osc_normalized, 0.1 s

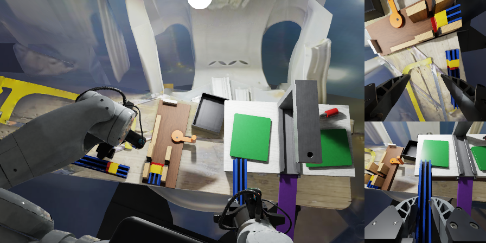R 198 -85 115, 46 19 -87, 32 -95 -4, 26. L 256 258 77, 10 9 -99, -99 13 -9, 69. Camera 88 22 992, 27 10 -96, 35 -94 0

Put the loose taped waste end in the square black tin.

[-0.013, -0.112, -0.014, -0.015, -0.009, 0.007, 1.00, -0.039, -0.101, 0.014, -0.019, 0.006, 0.036, -0.77]
